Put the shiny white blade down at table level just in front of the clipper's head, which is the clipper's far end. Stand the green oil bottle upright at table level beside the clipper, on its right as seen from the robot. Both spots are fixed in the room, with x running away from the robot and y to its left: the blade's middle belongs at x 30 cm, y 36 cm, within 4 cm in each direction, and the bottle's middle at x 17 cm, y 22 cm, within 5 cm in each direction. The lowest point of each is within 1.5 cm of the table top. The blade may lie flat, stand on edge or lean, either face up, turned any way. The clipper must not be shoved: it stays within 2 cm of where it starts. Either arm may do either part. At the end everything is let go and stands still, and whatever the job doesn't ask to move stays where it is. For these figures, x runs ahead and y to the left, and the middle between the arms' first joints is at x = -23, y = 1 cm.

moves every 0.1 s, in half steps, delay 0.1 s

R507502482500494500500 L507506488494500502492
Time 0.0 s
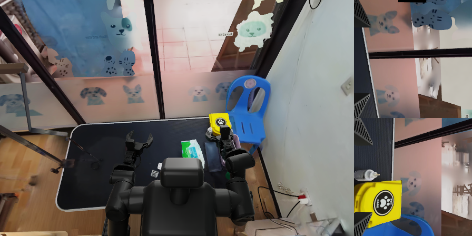C558 R562784407489556582599501512108e579778283 L443788410516528595598503483108e426779263

R514502465500490500500 L513512477488502501492
R527504447500486498500 L524516461480502503493e463486488
R527506437498482498500e584460416 L530520453476502505500e456486492
R535510432498482496500e589446406 L535518450476506507500
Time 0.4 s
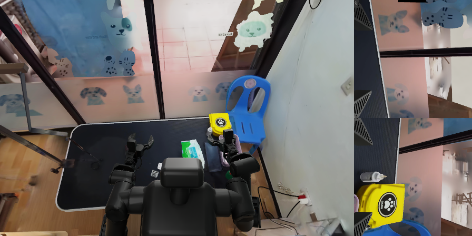C558 R564784398480556580597502523108e587774274 L447792403515540590598503482100e424778262

R539510432498482496500 L535520450476504505500
R534514428496480496500 L533518450476504505500
R533512430496482496500 L534516452476504503500e495504518
R535512430498482496500 L532514454476502503500e501508524
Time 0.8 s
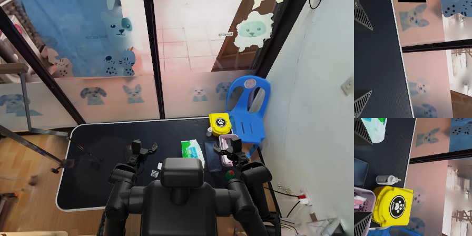C558 R570785385470557577593501536108e599763256 L453797392516557580598502479100e423778263

R533512430498482498500 L530516453478504505500
R536514428496482498500 L532514454478504505500
R536514428496482498500 L532516454476502505500
R535514430496482498500 L534514456476502503500
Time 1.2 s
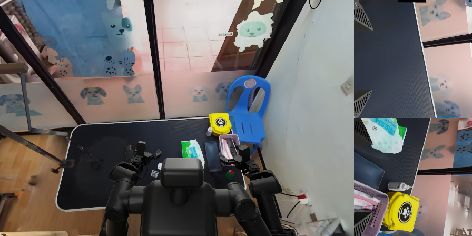C558 R574786372459556571587500550108e602750240 L459802382515572568597502477100e424780269

R535516430496482498500 L530518457476504503500
R535518432498484496500 L514532451470502509500e429490567
R535520432498484498500 L517536439464502508500e439490567
R533524432496484498500e492456468 L519540433462502508500e433484561
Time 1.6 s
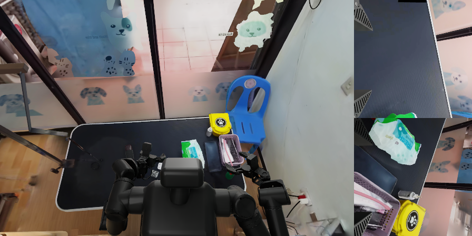C558 R579788358449557564579500562108e600740231 L465805376515579560597501475100e420780277

R533526438496484498500e493464476 L519544431462502508500e429478555
R522520459498490498500 L511540448470502509500e438478539
R520520469 L510536466486502505500
R516518469 L513524477
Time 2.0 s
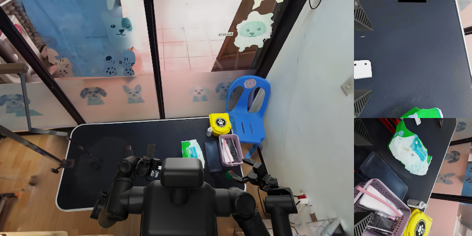C558 R584791349445558560573499568108e598735226 L468811367512588545597500474100e410777283

R514522469498500502500 L515522475e477488487
R511518475 L513516481496500500500e460480498
R507512484 L507510486
R505510486 L506508490
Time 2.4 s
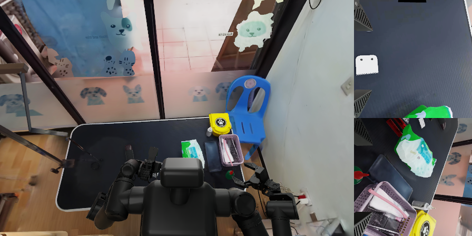C558 R586794345445558560573500568108e596733224 L471815363512589544597499474100e407775281

R503510488 L502510492e474486501
R505514488e504488498 L504512490e470482501
R505514488e506488498 L504512490
R505514486 L504510492
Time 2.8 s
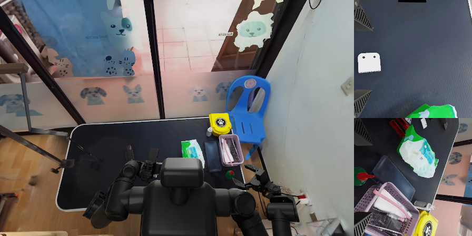C558 R587796343445558560573500568108e595732223 L471817362512589544597500474100e404774282

R505512488 L504510492
R502508492 L504506494
R500504496 L504502496e492496500
Le492494502
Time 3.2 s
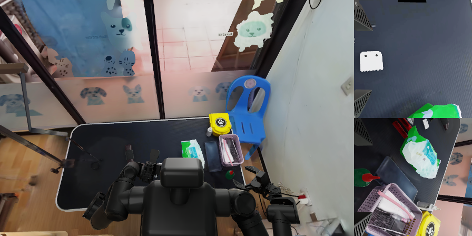C558 R587798341445558560573500568108e595732223 L472818361512589543597499474100e404774281

hold
hold
hold
R500514498500498500468 L502506502500498500466
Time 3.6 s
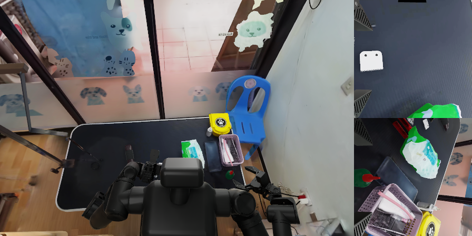C558 R587798341445558560573500568108e595732223 L472818361512589543597500474100e403773281

R500528498500498500468 L504512508502496500466
R500546498500500500472 L506524510500492500470
R500554498500500500485 L506532508498488500485
R496558504 L504528504498492498500
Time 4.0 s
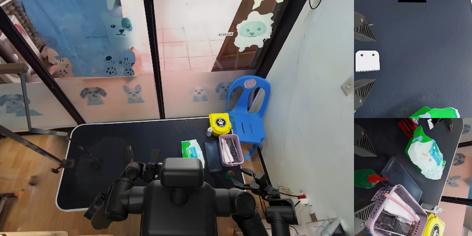C558 R587806340445559559573500569077e595735225 L472821363509589545598500479067e405774280

R492558510 L504524500
R483552519 L498518500
R477548527 L498516500
R477536529 L498514500
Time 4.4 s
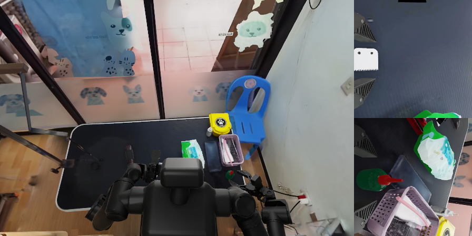C558 R584818343445559559573500568077e595741229 L473825364510589545598499480067e407775279

R481528523 L498514500
R489514513500500500460 L498510500500498502460
R496504508500500500460 L498506500500498502460
R502500504500500498460 L500504498500500500460
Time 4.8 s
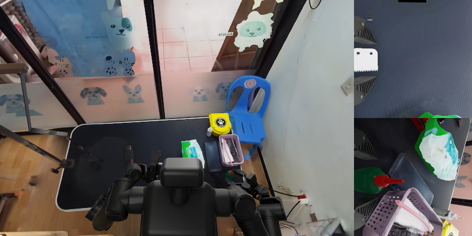C558 R582821345444559559573500568050e596744231 L473826364509589545598500481042e407775279

R500498504500500498460 L500504498500500500460
R500498502500500500460 L498504498498500500460
R502498502500500500460 L498502498498500500460
R502498502500500500460 L498502500
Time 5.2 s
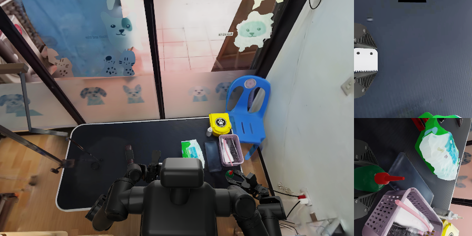C558 R582821345445559559573500569046e596744230 L473826364510589545598499481043e407775279

R498484494 L498492500
R495470486 L498480500
R491446482 L498458508502506500490
R489428481 L497442514502514500490
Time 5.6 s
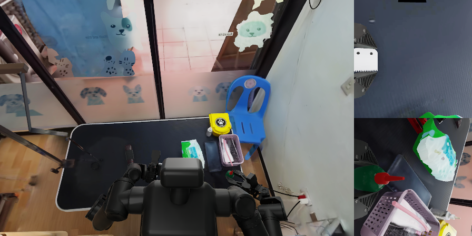C558 R581815343445559559573500568046e595741228 L473823363510590543598499479043e406775281

R491434490 L491448520504514500490
R492450494 L491460522504510500490
R496474498e506478494 L495478512
R498490498e508486498 L496490510e487492511
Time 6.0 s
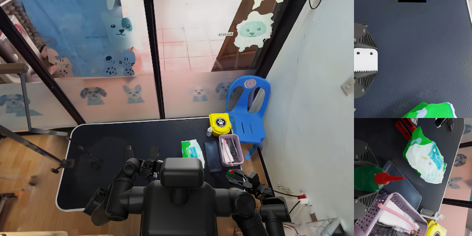C558 R580805342445559559573500568046e594735224 L472816365514589543596499471043e403773286

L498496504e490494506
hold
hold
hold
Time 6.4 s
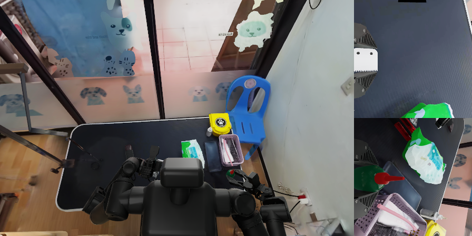C558 R580805342445559559573500568046e595734224 L472815366513589543596500471043e402773288

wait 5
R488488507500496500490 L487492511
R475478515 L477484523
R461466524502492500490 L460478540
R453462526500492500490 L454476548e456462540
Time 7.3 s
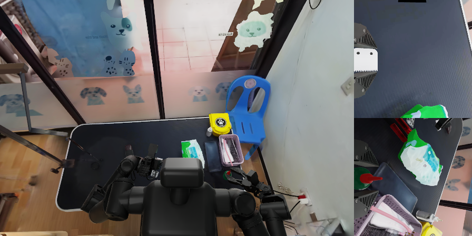C558 R575801344443559557571500571027e597734225 L468812369514589543596499471043e398770291

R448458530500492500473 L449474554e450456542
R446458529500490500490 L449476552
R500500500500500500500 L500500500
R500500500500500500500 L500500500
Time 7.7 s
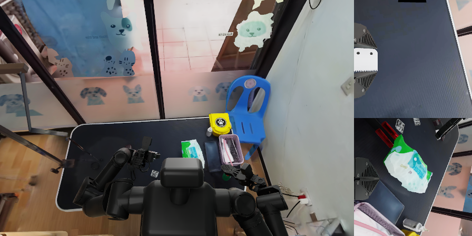C558 R568795349440558555567499574000e600734228 L460808378512589545596501472043e392765297

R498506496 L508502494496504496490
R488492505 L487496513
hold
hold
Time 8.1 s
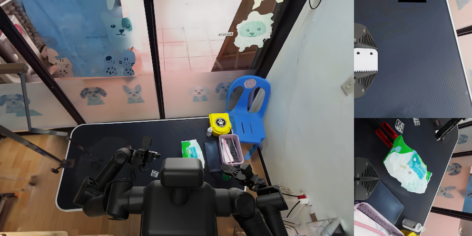C558 R567795348440559554568501574000e600734227 L461808377514589543596499471043e392765297

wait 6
R512498491500502500540
R523494481500504500540
R542494470500506500540
R546496466500506500540
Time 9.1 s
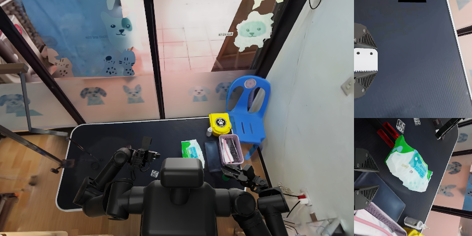C558 R571794346441559556569501572037e598732225 L461808377514589543596499471043e392764297

R535500476500506498540
R529502479500506498540
R527504479500504500540
R529508479500504500534
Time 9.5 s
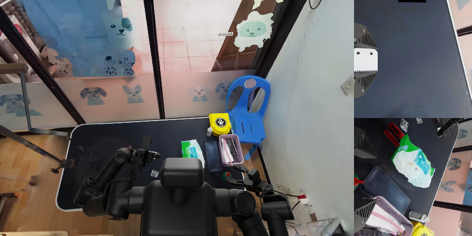C558 R578794341443559558571500570086e594729222 L461808377514589543596499471043e392764297

R523506483500504500522e502480494
R515502489500502500511e508478496
R513504489
R512504491
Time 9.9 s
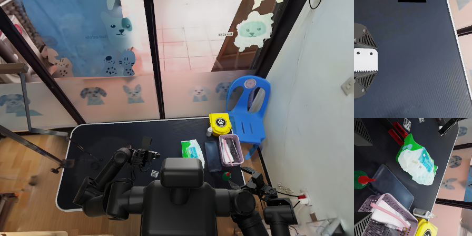C558 R581795339444558559572500569108e594727221 L461808377514589543596499471043e392764297

R512504491
R512504491
R513504489500502500500e504484498
R508504492e508482498
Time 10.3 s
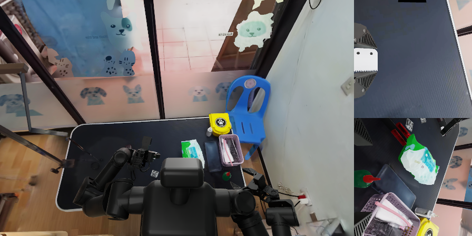C558 R583796337444558559573500568108e594726221 L461808377514589543596499471043e392764297

R504504494
hold
hold
hold
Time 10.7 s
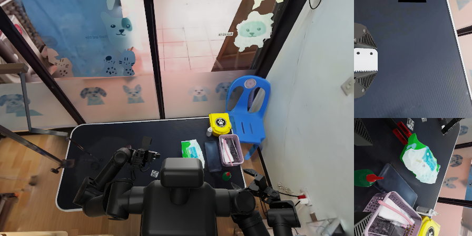C558 R584796337445559559573500568108e595725221 L461808377514589543596499471043e392764297

hold
R496514500500500500468
R496530502500500500468
R494548504500500500472
R494558506500500500485
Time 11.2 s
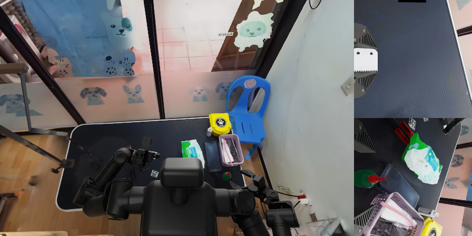C558 R583802337445559559573500568079e596727222 L461808377514589543596499471043e392764297

R488562509
R485560515
R479556523
R475552527
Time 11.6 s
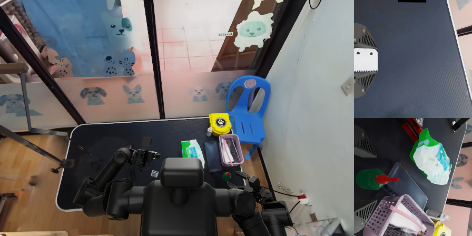C558 R581814339445559559573500568076e597734225 L461808377514589543596499471043e392764297

R473540527
R477532523
R487516513500500500460
R496506506500500498460
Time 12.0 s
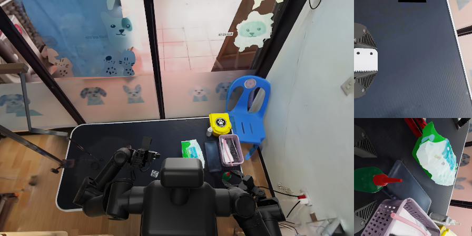C558 R577820343445559559573500568069e597740229 L461808377514589543596499471043e392764297

R500502502500500498460
R498500502500500500460
R498500500500500500460
R498500500500500500460
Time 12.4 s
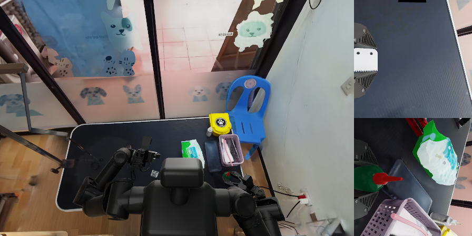C558 R577820343445559559573500568046e597740229 L461808377514589543596499471043e392764297

R498500500500500500460
R496486492
R495472486
R493444484
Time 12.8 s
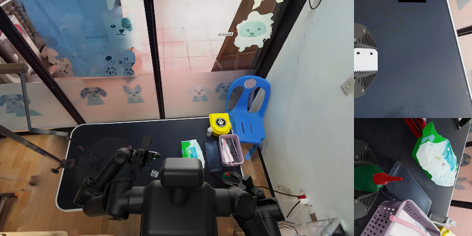C558 R576818342445559559573500568046e597738227 L461808377514589543596499471043e392764297

R491426484
R493434488
R496452492
R500474498
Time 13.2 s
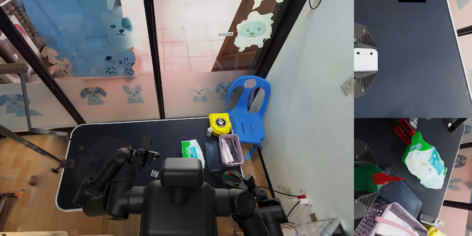C558 R574806340445559559573500568046e595731223 L461808377514589543596499471043e392764297

R502488500
hold
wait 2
R488486509500498500490 L487496511
R475476517500494500490 L477492523
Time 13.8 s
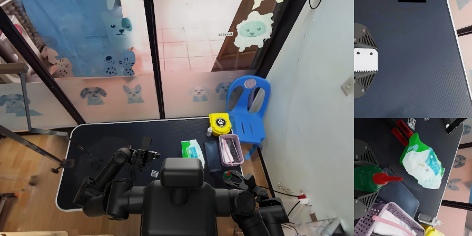C558 R573805340445559559573501568046e596730223 L461808377515589543595498470043e392763298

R461462526502492500490 L460488542
R454458532502492500490 L456486548e475468527
R448454534502490500490 L449486554e473464527
R446454533502490500490 L449490552
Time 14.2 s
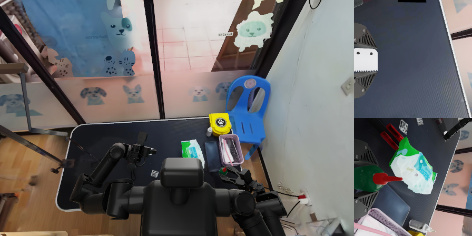C558 R565797345442559555569501572046e599731225 L453806386515589543595498470043e388759302

R444458533502490500490 L449492552
R442462533504490498490 L447492553502498502490
R438468533504490498490 L447492553e481466525
R432470531502488500490 L449494552e479460525
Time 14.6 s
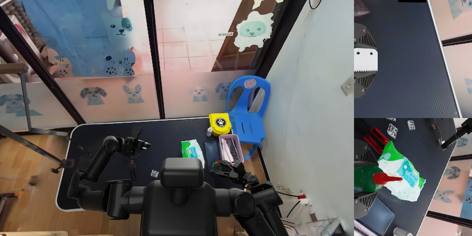C558 R554791351439560552565500576046e606735232 L443805395515589543595498470043e386754306

R431476529502488502490 L447496551
R430478531502490500490 L452498550
R429486527502490500490 L449498552500498502490
R427486526502488500490 L449500552e489466525
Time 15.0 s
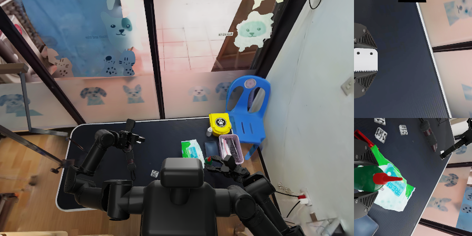C558 R541788357436559548560500580046e613741245 L433804405514589543596499471043e383749311

R427492524502488502490e536530590 L454504550e487462523
R427492526504488500490e529530594 L450508550
R431500523500490500490 L456522546
R429496525500490500490 L458532542500498502490
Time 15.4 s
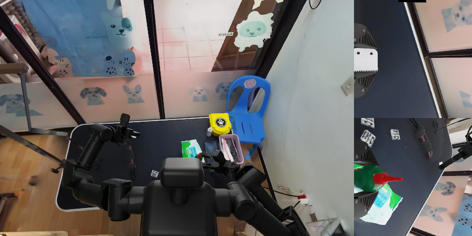C558 R527787361432559544554501584046e617748262 L423806415513589544596500471043e383744316

R429494529502490500490 L470548531
R429494529504490500490 L479556525
R429496527502490500490e480536589 L487566513
R427496526502490502490e472536589 L496568508
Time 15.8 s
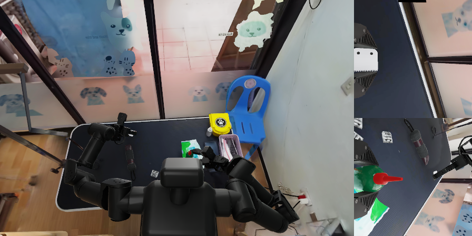C558 R513788365430560539549501587045e614757279 L418816421513589544596500472043e384745318

R429494529502490502490 L500556500
R431496527502490500490 L502544496
R431494529502490500490 L502530500
R429494529502492500490 L504526498
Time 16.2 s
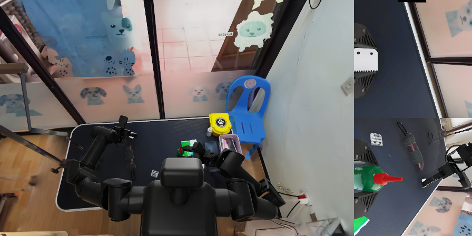C558 R499787370427559534543501590045e606764295 L418825421513589543596500472043e386747318

R429496529502492500490 L502516498500500500522
R429496527502490502490 L502508498500500500522
R431498527502490500490 L502506498500500500521
R429498525502492500490 L502502500500500500510
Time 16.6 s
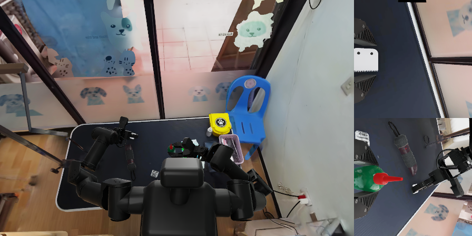C558 R486787375425559530537500593045e596767307 L418826421513589544596500472061e386748318

R427496524500492500490 L502490500
R429498525500490500490 L502476500
R431502527502490500490 L502446502
R433508527502492500490 L498428504
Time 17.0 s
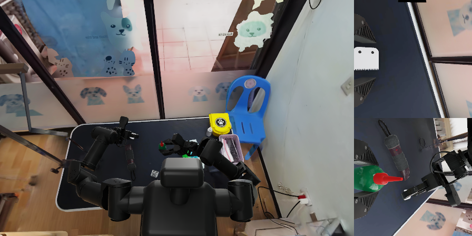C558 R472787379423559525531500595045e586768318 L418822420513590542596500472064e385747318

R433516523500492500490 L498420506
R435522523500490500490 L500420506
R441536521500490500490 L500436506
R447544519502492498490 L500452506
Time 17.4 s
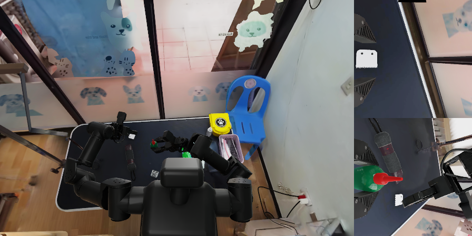C558 R459792384421558520525500597045e578767325 L418808421513589543596500472064e384743319

R457556514 L500478502
R463562512500496500490 L500490502e490482502
R476570509 Le490480500
R484570505
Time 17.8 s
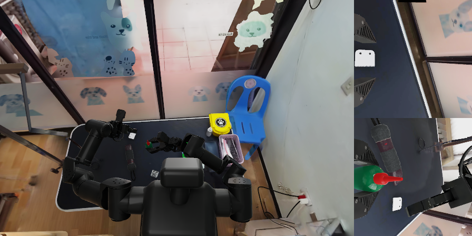C558 R451803387421558519522499597045e573767326 L418805421513589544596500472064e383741319

R490548500
R496540498e500496504
R498536502e504496506
R504542504
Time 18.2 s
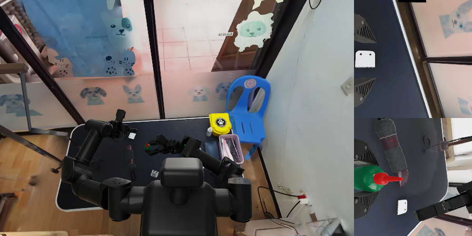C558 R450811386420558518522500598045e571768326 L418805421513589544596500472064e382740319

R502534502
R500522502 Le494486502
R498516498 Le492484502
R500516500
